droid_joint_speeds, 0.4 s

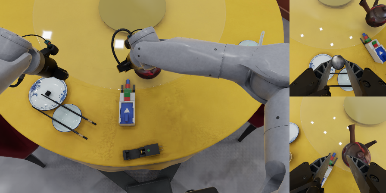R joints -9 -64 -9 -83 127 36 -47, 528 -15 146, 39 15 -91, 35 -94 0, 41. L joints -12 -43 36 -77 -84 45 -21, 522 245 165, 23 -20 -95, -64 -77 0, 34. Camera 104 19 856, 37 -7 -93, -19 -98 0

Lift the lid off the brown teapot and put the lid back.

[0.04, 0.31, -0.04, -0.04, -0.20, 0.14, 0.30, 0.49, 0.00, 0.00, 0.00, 0.00, 0.00, 0.00, 0.00, 0.73]
